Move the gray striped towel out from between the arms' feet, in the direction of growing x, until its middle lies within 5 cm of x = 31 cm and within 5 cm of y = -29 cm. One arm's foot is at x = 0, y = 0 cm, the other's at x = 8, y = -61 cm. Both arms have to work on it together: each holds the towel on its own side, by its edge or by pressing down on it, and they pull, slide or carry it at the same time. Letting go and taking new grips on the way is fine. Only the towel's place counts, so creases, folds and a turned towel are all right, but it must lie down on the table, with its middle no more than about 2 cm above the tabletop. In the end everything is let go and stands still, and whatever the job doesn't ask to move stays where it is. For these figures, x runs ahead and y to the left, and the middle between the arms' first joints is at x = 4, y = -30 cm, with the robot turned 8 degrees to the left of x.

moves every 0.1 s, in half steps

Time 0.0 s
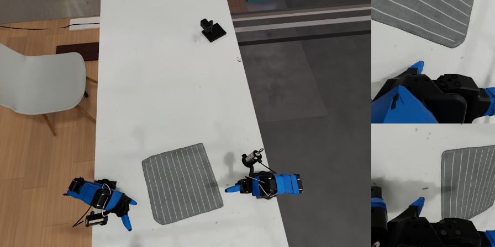C571 R547696249453588500586546520114 L457699229553583481455547576114

R488498507498508498488 L509498511498484504487
R473492514498518498488 L521494523494466508487
R452494529496528494460 L539490546487436515460
R436496540492538492467 L552488563483414521467
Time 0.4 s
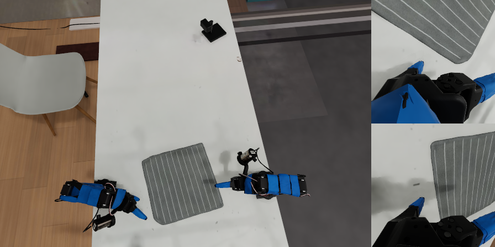C571 R540695253457590504590543508085 L462699235547588493428543555084

R431508544491538485460 L556494569481412519460
R429512544491534487463 L556500571481416517463
R431522542491530489460 L550506569483424517460
R432526540492528492460 L548510569483428515460
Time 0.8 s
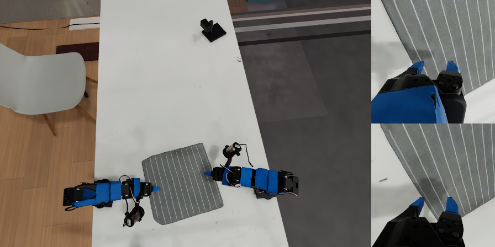C571 R528698260466594507593534488038 L471700247534594504406533505037

R452522529494520494463 L533510550487448509463
R467516520496514498477 L522506533494468504477
R483508511498508500494 L511502519498484500494
R494498506 L503498510500494498500
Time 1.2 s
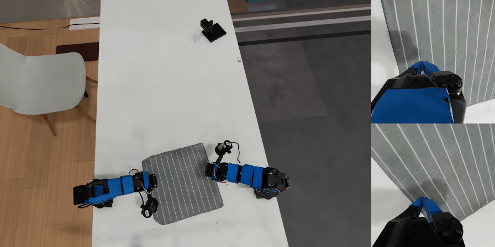C571 R521702263472596507593529478000 L476702253527596506406528479000

R496496504 L502498506
R496496504 L502498506
R496496504 L502498508
R496496504 L502498508
R498498504 L502498504
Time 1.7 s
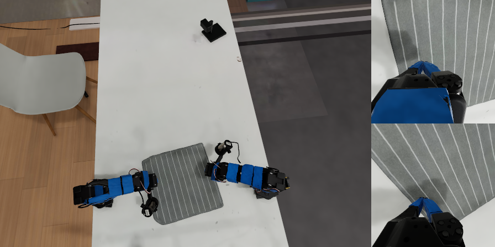C571 R521702264471595507593530478000 L476702254527596506406528478000

hold
hold
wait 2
R500516500 L500518502
R500534500 L500536502
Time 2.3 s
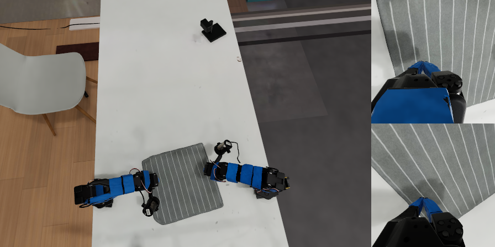C571 R519703264468594508592533478000 L477703255530595507407530478000

R504540498 L498536500
R506536498 L494534498
R504520500 L496518498
R512516497498500494500 L490512497
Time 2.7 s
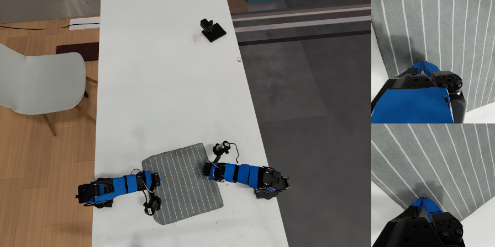C571 R517706265464593509590537478000 L479706255533594508409534478000

R514516497498500492500 L488512495498500508500
R514516497498500492500 L488512495498500508500
R514516497497500490500 L488512497498500506500
R514516497497500490500 L488512497498500506500
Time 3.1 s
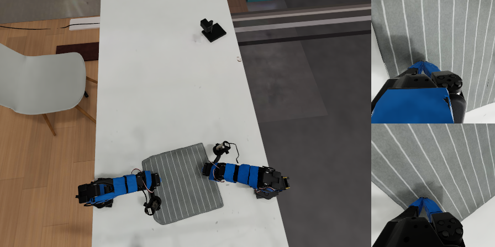C571 R517706265464593509590537478000 L479706255533594508409534478000

R510512497498500494500 L488510495498500506500
R510510497498500494500 L490508495498500506500
R510510497498500494500 L492506498
R506508498 L494506498
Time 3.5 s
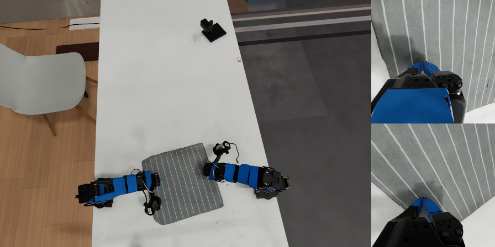C571 R517706265464593509590537478000 L479706255533594508409534478000

R504506498 L494506498
R504506498 L496504498
R504504498 L496504498
R504504500 L496504500
R502504500
R502502498
hold
R504508506500502498500 L500506506500498500500
R503514512500506500500 L499512512500496500500
R505512526500514502500 L498510528502486496500
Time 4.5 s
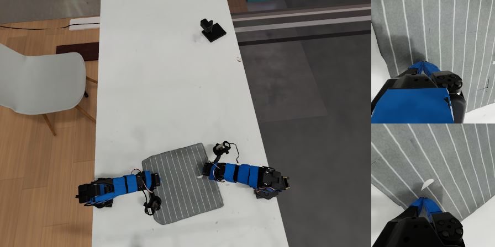C571 R517706266462592510589540477000 L480707256535593509410536477000

R510510543502520502500 L499506544502478494500
R517512561502528502500 L494508562502470496500
R520510573502534502500 L496508576502466494500
R523510583502538502500 L495506588504462492500
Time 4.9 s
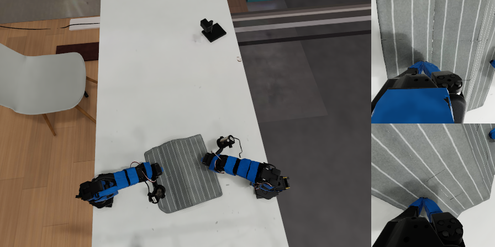C571 R517705278457588520580548463000 L481706268541589519419545462000

R525510590504538504500 L495506592505462490500
R525510592504538504500 L495506594507464490500
R523510589504536504500 L495506592507468490500
R523510589506532504500 L495506592506470492500
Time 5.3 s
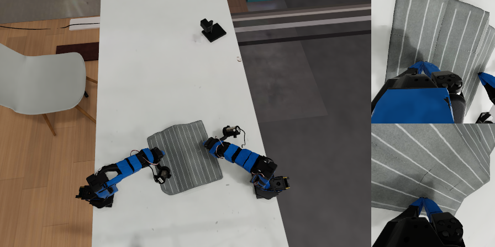C571 R520705296457584534565555448000 L482705286543584533433554449000

R523510587506530504500 L497504592508472492500
R521508587506528506500 L497504592509474490500
R521510585506526504500 L495504590511476491500
R521508585508524504500 L495504588511478491500
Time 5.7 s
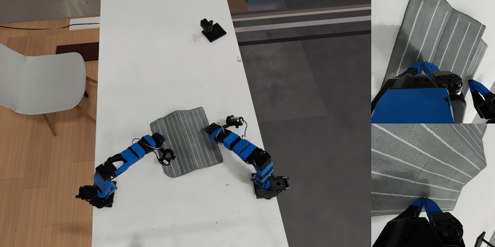C571 R522704314459578547551562441000 L483705304543578545447563443000

R521508583506522504500 L495502588510480493500
R518504567504518502500 L494500574508484494500
R517502555504514502500 L492496562506486494500
R512494537502510500500 L493488544504490496500
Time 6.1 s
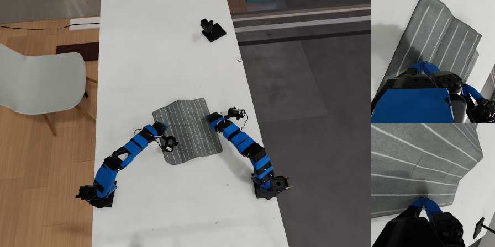C571 R525704326463575554543566438000 L483705316542574553454567442000

R509486525502506500500 L494480530504494498500
R507488514 L493484520
R507490510 L493486516
R506490508 L493486514504496498500
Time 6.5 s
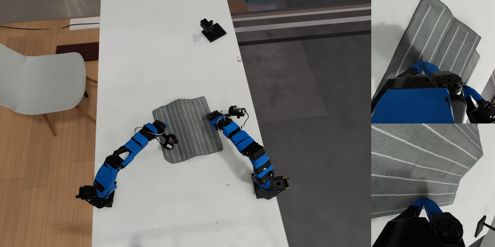C571 R525704328464576554542565437000 L483705317541575552454566441000

R504490508 L493488514504496498500
R504490508 L495488514504496498500
R504490508 L495488514504496498500
R502492506 L495490510
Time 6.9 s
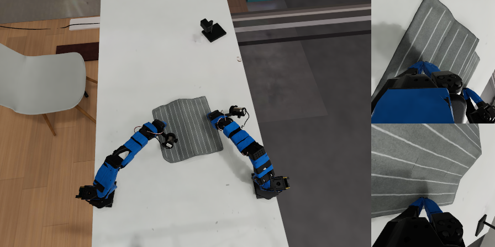C571 R526704328465576554542565436000 L482705318540575552455566440000

R500492504 L500490506
R498492502 L500492504
R498494502 L502494504
R498496502 L502494502
